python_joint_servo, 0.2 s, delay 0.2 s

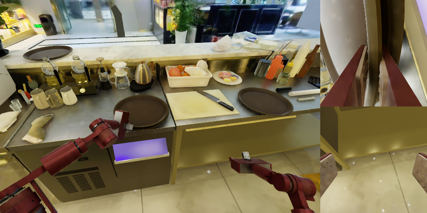R joints 118 -76 -85 -77 19 53 -9, 588 -413 -58, 75 0 -67, -1 -100 -1, 74. L joints 26 93 -33 -48 -22 48 58, 736 175 42, 69 -23 -68, -65 20 -73, 7. Base. Camera 124 -1 648, 79 0 -61, 1 -100 1
right.servo_j([2.053, -1.326, -1.486, -1.345, 0.325, 0.919, -0.158])
right.gripper.move(0.074)
left.servo_j([0.454, 1.616, -0.569, -0.839, -0.388, 0.837, 1.010])
left.gripper.move(0.007)
base.move(0.000, 0.000, 0.000)

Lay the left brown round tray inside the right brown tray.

left.servo_j([0.450, 1.613, -0.569, -0.849, -0.392, 0.832, 1.017])
left.gripper.move(0.031)
